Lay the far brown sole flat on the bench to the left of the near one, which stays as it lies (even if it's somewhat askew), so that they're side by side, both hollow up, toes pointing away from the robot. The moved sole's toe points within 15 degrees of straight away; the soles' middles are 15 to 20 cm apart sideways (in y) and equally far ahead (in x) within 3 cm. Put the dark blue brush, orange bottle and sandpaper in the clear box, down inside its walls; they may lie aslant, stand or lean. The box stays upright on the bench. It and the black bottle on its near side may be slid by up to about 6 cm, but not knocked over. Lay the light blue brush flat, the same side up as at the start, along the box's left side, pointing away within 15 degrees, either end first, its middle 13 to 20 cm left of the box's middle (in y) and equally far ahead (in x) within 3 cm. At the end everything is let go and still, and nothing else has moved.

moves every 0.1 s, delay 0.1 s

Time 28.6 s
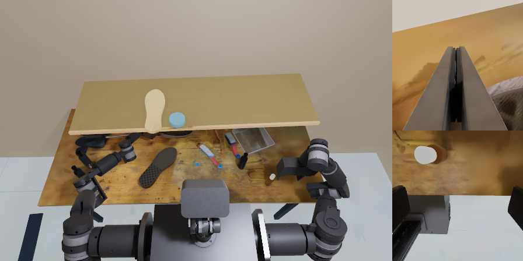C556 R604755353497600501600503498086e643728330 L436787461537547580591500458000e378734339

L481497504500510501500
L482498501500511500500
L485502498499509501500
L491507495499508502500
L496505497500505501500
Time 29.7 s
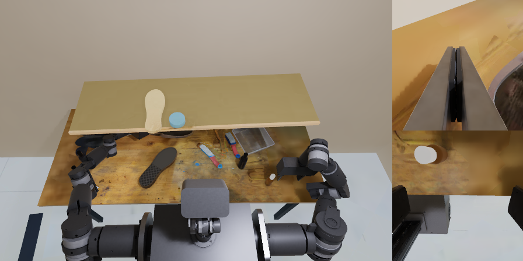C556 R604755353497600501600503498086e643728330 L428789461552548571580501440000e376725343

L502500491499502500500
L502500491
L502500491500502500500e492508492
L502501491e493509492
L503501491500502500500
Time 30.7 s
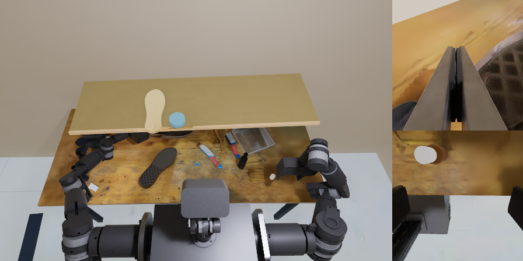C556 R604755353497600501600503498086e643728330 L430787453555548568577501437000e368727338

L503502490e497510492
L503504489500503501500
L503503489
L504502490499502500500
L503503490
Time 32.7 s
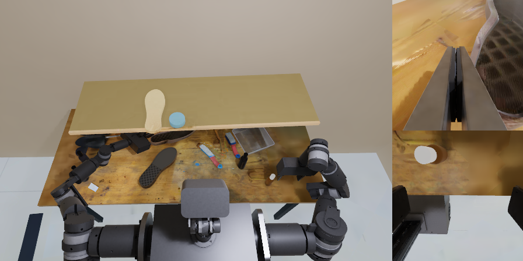C556 R604755353497600501600503498086e643728330 L435788437562548562570501429000e360733328

L501501497e502505497
L501500497e501507496
L500501498
L501501498
L501500497500501500500
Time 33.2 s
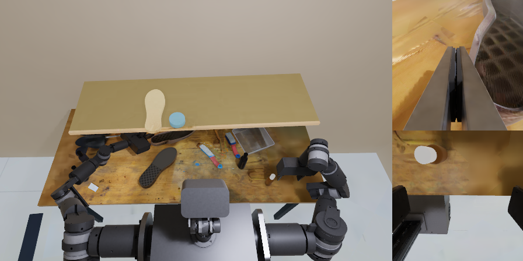C556 R604755353497600501600503498086e643728330 L436788435563549561569501428000e360734327

L500500497
L500501498
L501501498
L501500497
L501500497
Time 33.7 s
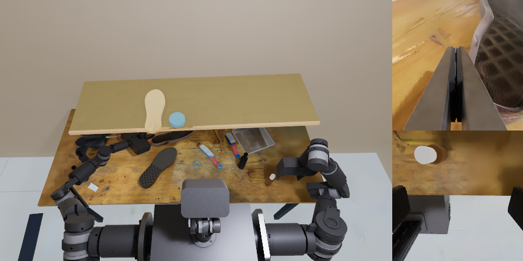C556 R604755353497600501600503498086e643728330 L436788434563549560569501427000e360734327

L501501497500501500500
hold
hold
hold
hold
L500486497500505501500
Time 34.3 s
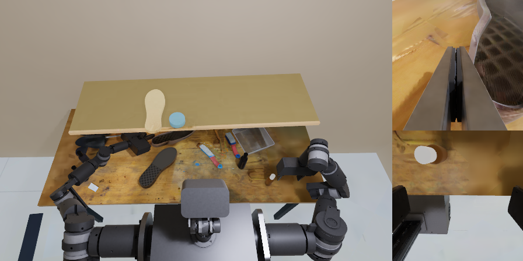C556 R604755353497600501600503498086e643728330 L436788433564548560568501427000e359734326

L500472494500509502500
L503483484501513504540
L507500472501517505540
L506509477501514504540
L503511486502510503540
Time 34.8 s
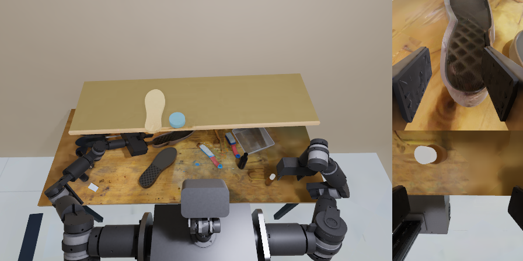C556 R604755353497600501600503498086e643728330 L439783424572553545550505413047e357729328

L502506494501505501530
L501502499500501500511
hold
hold
hold
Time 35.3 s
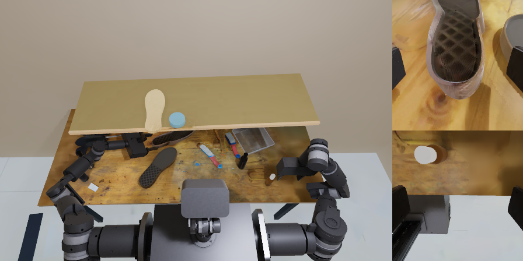C556 R604755353497600501600503498086e643728330 L440785422574553541544508410085e358730328

L510506505501499500500
L520513510501498500500
L519512509
L515509507
L508504504500500500460
L502501501500500500460
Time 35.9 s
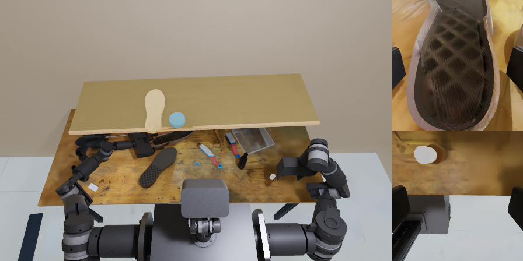C556 R604755353497600501600503498086e643728330 L447790426574553542545508411075e364733331

L500500500500500500460
L500500500500500500460
L499500500500500500460
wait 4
L493491496501494499490
L487482491502488498490
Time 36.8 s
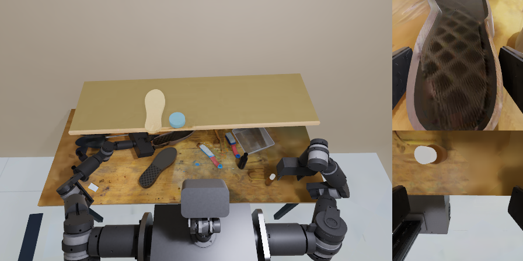C556 R604755353497600501600503498086e643728330 L447789425573553544547508412065e363733330

L476485479503483498490
L467489470504480498490
L466494461505479497490
L467497455505478496490
L468499452505479496490
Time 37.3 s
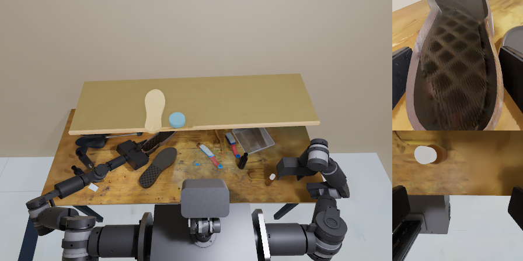C556 R604755353497600501600503498086e643728330 L433782411555544570575510435065e344726312

L470500450506480496490
L471500449507481496490
L469501449508482495490e497520453
L470503448507482496490e500518465
L470505446505482497490
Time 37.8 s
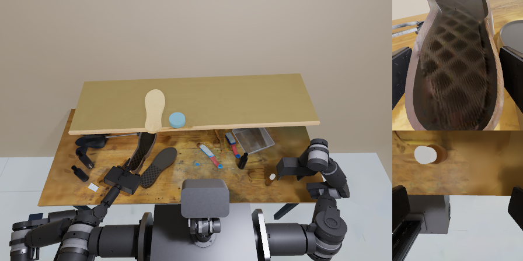C556 R604755353497600501600503498086e643728330 L416781384528529591594510468065e338730291

L473504454504483498490
L478505459502484499490
L484508467500486499490
L488511474498488499490e514521462
L494512488499494500490e511515469
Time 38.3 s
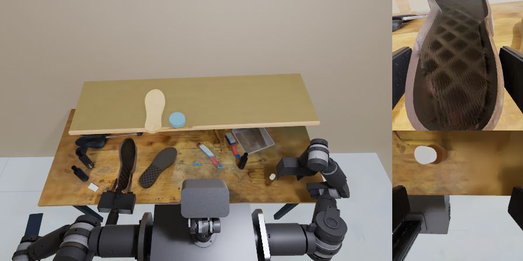C556 R604755353497600501600503498086e643728330 L404784362500525597600508497065e342740280

L499515498
L500511501
L500508500e505504485
L500504500e504503485
hold
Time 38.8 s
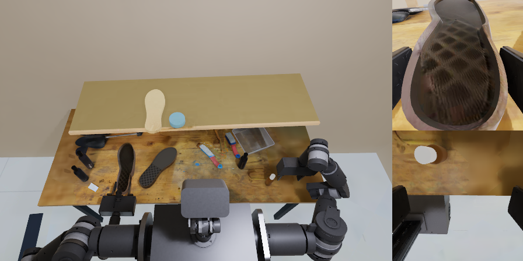C556 R604755353497600501600503498086e643728330 L403789361497524597600508501065e346744270

hold
hold
hold
L500500500500500500506
hold
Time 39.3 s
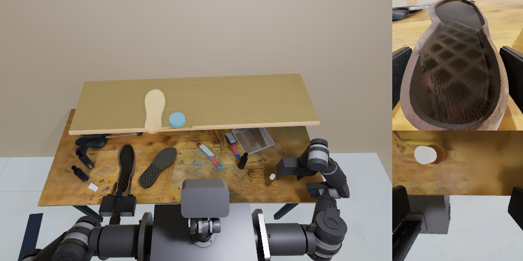C556 R604755353497600501600503498086e643728330 L403790361497525597600508501065e346744269

hold
hold
hold
hold
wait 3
L500500500500500500516
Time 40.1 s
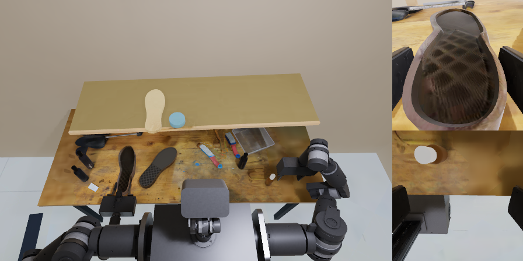C556 R604755353497600501600503498086e643728330 L403790361497525597600508501065e346744269

L500500500500500500516
L500500500500500500505
hold
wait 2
L501486498502500501500
L502471497505500502500
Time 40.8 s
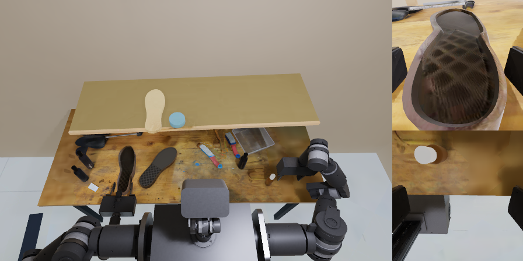C556 R604755353497600501600503498086e643728330 L403788361497524597600509501081e346744268

L505477485506500501500
L507488472506500500500
L504499463505500499500
L500506459504501498500e505496470
L500508465e506495470
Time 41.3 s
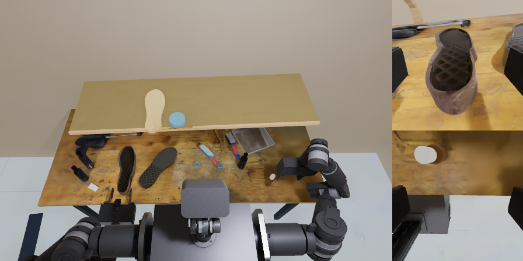C556 R604755353497600501600503498086e643728330 L405781348497514599600509501081e347744262

L502506472
L502503486
L500501496
hold
hold
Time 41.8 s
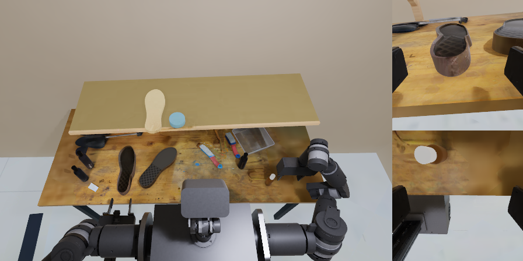C556 R604755353497600501600503498086e643728330 L406783338498513599600509501081e349742254

hold
R494501511502499500500
R489502521503498500500
R482504533505497501500
R476506542507495501500e487496512
R473507548508495501500e483497514
R472507551508495502500
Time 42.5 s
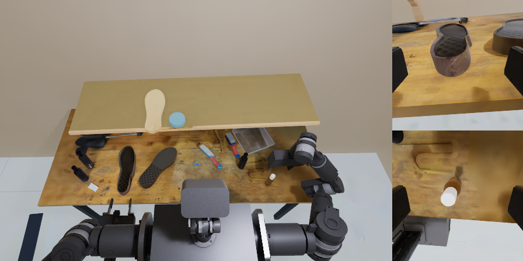C556 R595757370496599509600504505086e637727335 L406783338498513599600508501081e349742254

R471508552508495502486
R472508552508495502486
R467510548508495502480e470507512
R463513545509494501483e466512510
R456518535510493501495
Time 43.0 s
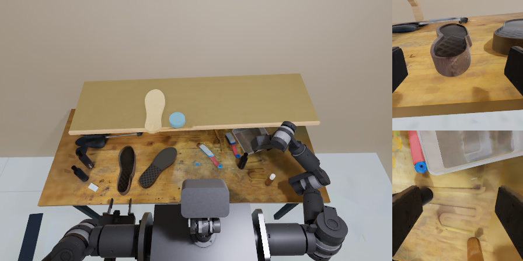C556 R578762397491597524599505516061e624728341 L406783338498513599600508501081e349742254

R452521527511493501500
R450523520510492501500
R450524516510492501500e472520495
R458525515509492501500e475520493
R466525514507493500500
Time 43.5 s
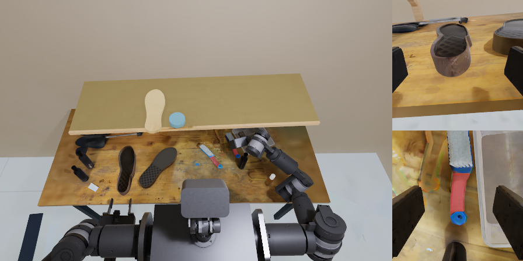C556 R552774410484590541595503531059e611736342 L406783338498513599600508501081e349742254

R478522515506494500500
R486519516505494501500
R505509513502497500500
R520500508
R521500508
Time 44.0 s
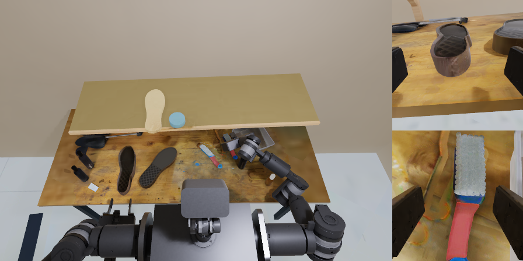C556 R546783418480586546592500540059e608740339 L406783338498513599600508501081e349742254

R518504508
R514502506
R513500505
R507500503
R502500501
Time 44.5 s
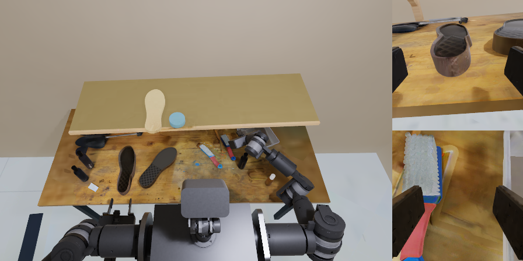C556 R555783421480586547592499540059e613739339 L406783338498513599600508501081e349742254

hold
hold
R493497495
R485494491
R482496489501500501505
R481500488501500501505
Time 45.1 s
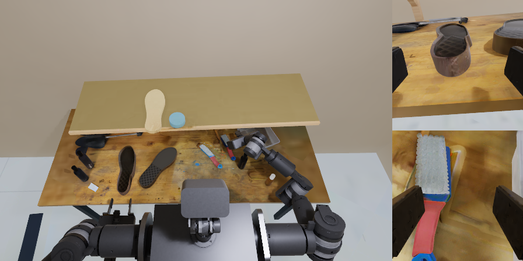C556 R551782419480586547592500539061e612739339 L406783338498513599600508501081e349742254

R485503492
R489505496
R495503499
hold
hold
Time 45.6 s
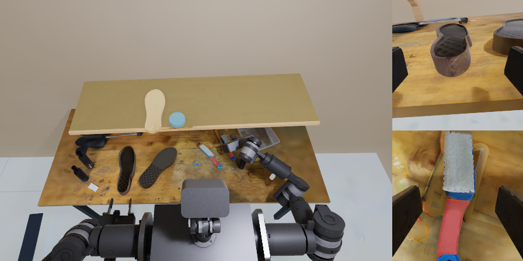C556 R545783416479586547592500540064e608741338 L406783338498513599600508501081e349742254

hold
R497513505500499499500
R494525511
R495523509
R496518507
R498509504499500500460
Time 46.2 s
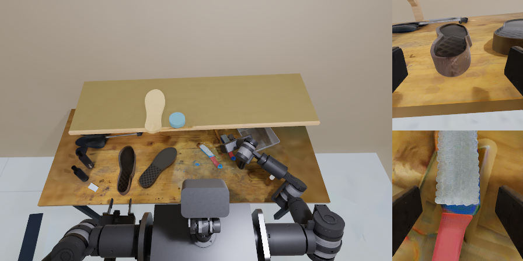C556 R543791420480586547592500540064e606742338 L406783338498513599600508501081e349742254

R500502501499500500460
R500500500500500500460
R500500500500500500461
R500500500500500500461
hold
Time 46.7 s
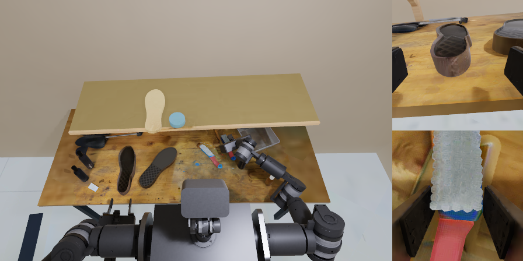C556 R543793420480586547591499540041e606742338 L406783338498513599600508501081e349742254

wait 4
R505487501502503501490
R510474502503506501490
R522467504505510501490
R532463506507512501490
R543466508508513501490
R551470510508515501490
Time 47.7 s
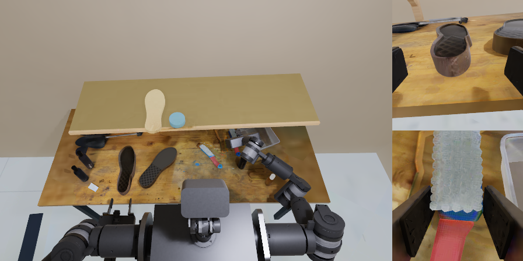C556 R554777422486581557597499525041e611741337 L406783338498513599600508501081e349742254

R553482515508515500490
R552492520508515500490
R546506519504516501490
R539516517502515501490
R528527511498513501490
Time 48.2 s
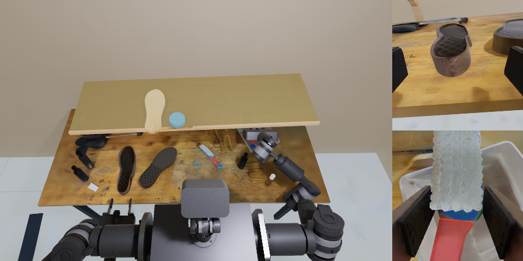C556 R581772432503573568600500495041e620742334 L406783338498513599600508501081e349742254

R521535506494513501490
R513531504494509501490
R509525502495505501490
R504517501497503501490
R499511500
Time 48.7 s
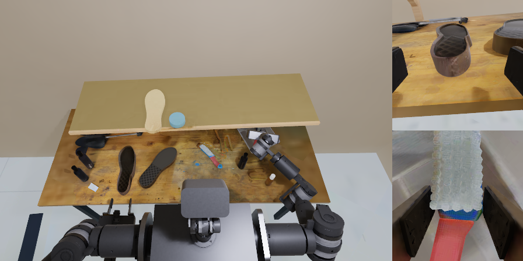C556 R590788435514579560597500478041e617743334 L406783338498513599600508501081e349742254

R499508500
R500506500
R500503500
hold
hold
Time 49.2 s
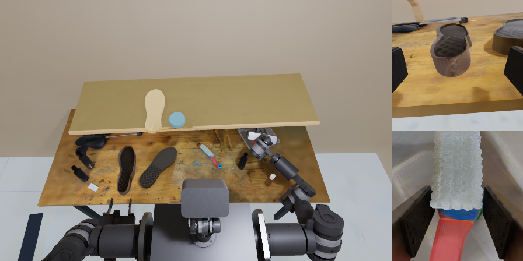C556 R590791435514579560597500477041e616744334 L406783338498513599600508501081e349742254

hold
R500500500500500500514
R500500500500500500514
R500500500500500500508
hold
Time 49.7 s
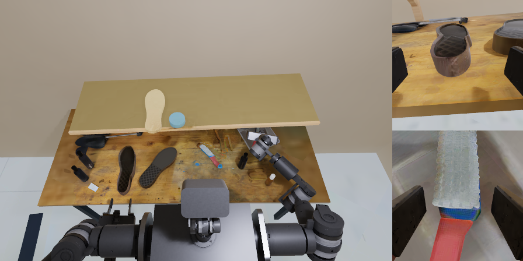C556 R590791435514579560597500477056e616744334 L406783338498513599600508501081e349742254

hold
hold
R499486493500497500500
R498471487499495500500
R485468481497491501500
R471468476496486502500
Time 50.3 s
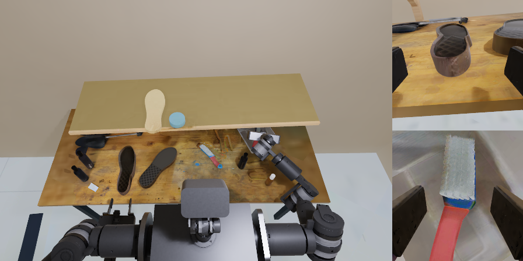C556 R588783430510580559599500483056e618743334 L406783338498513599600508501081e349742254

R456479475495482502500
R444488475494480501500
R440496475494479501500
R438501474495479500500
R440504472495480499500
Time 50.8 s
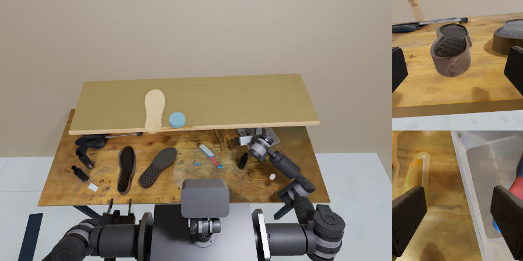C556 R561776417488586550598502519056e614740337 L406783338498513599600508501081e349742254

R441505471495480499500
R443505467497480498495
R445505463498481498495
R449506460499482499500
R450506458499482499500
